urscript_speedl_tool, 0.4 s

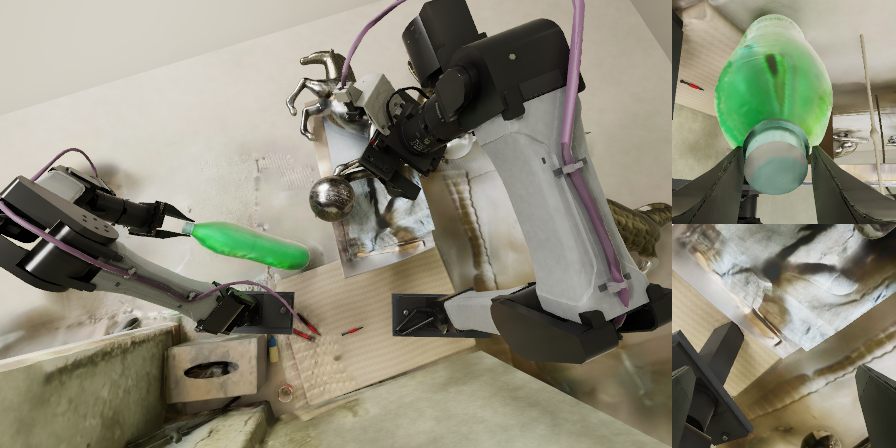R 105 459 181, -33 94 6, 46 10 88, 87. L -396 715 130, 42 90 -9, 17 2 99, 35. Camera 962, -1 98 19, 100 1 0

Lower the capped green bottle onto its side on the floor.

speedl(in_tool([0.000, 0.000, 0.000, 0.00, 0.00, 0.00]), a=5) # right
rq_move(1) # right
speedl(in_tool([0.125, -0.018, 0.062, -0.06, 0.13, 0.00]), a=5) # left
rq_move(255) # left
